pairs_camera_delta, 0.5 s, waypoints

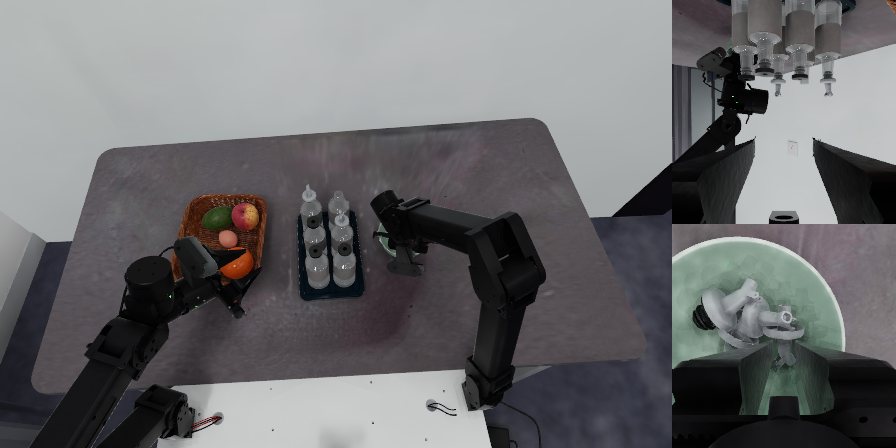R 196 48 1006, 31 21 93, 94 11 -33, 19. L -166 73 740, 70 -37 61, -68 -63 38, 50. Camera 920, -1 -51 -86

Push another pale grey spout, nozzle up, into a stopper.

R: position x=+1 y=+1 z=+3 grip=-19 | L: position x=+0 y=+0 z=+0 grip=+1
